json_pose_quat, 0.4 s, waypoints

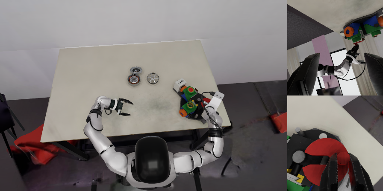R 342 -402 133, 63 -48 -61, -60 -80 1, 16. L 322 89 156, -6 -84 -54, 92 -26 30, 59. Camera -100 35 1049, 49 -3 -87, -5 -100 0
{"right": {"position": [0.342, -0.402, 0.133], "rotation": [0.144, 0.852, -0.279, 0.418], "gripper": 0.016}, "left": {"position": [0.322, 0.089, 0.156], "rotation": [0.385, 0.740, 0.472, -0.286], "gripper": 0.059}}

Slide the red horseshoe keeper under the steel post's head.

{"right": {"position": [0.347, -0.405, 0.128], "rotation": [0.148, 0.849, -0.288, 0.418], "gripper": 0.000}, "left": {"rotation": [0.384, 0.740, 0.472, -0.286], "gripper": 0.060}}
